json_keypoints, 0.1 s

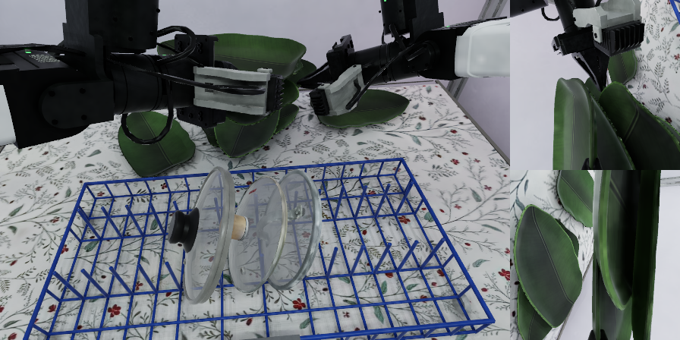R 530 -115 181, 38 83 -41, 26 33 91, 2. L 424 -9 257, 61 -70 -37, -42 12 -90, 2. Camera 37 -11 486, 69 -1 -73, -6 -100 -3
{"right": {"points": [483.9, -214.5, 230.7, 527.2, -119.1, 171.2, 533.1, -111.8, 191.3]}, "left": {"points": [351.1, 75.1, 302.2, 419.1, -7.9, 247.3, 428.4, -10.4, 267.2]}}

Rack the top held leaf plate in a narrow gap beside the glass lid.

{"right": {"points": [483.9, -214.5, 230.7, 527.4, -118.8, 172.1, 532.7, -112.2, 190.2]}, "left": {"points": [352.9, 73.4, 298.3, 420.6, -10.1, 244.1, 429.0, -12.6, 262.0]}}
